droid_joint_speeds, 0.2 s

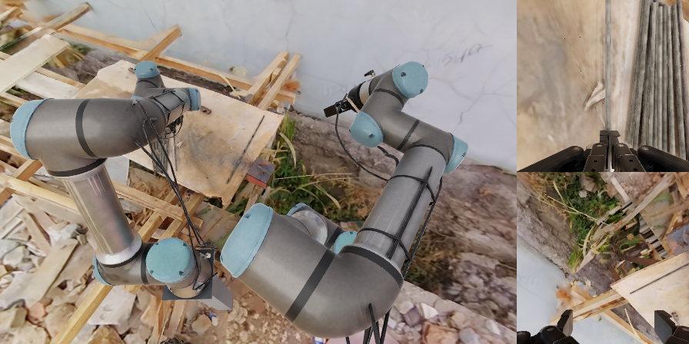R joints 51 -119 125 -114 -59 -59, 441 -256 303, 52 24 -82, -42 91 0, 87. L joints 89 -66 103 -127 -90 -12, 588 369 51, -1 0 -100, -19 98 0, 6. Camera -178 -2 965, 51 1 -86, -2 -100 -2

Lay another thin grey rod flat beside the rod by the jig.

[0.00, 0.00, 0.00, 0.00, 0.00, 0.00, 0.00, -0.18, -0.07, 0.11, -0.04, 0.00, 0.07, 1.00]
